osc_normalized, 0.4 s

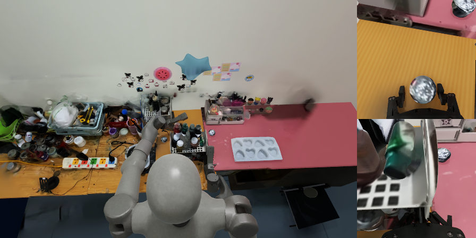R 394 -155 78, 87 4 -50, 5 -100 0, 3. L 604 -31 19, 23 -66 -71, -95 -32 0, 58. Camera -87 -15 1191, 56 2 -83, 0 -100 -3

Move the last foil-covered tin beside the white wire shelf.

[0.000, 0.000, 0.000, 0.000, 0.000, 0.000, 1.00, 0.001, 0.001, -0.002, -0.001, 0.006, 0.000, 0.13]
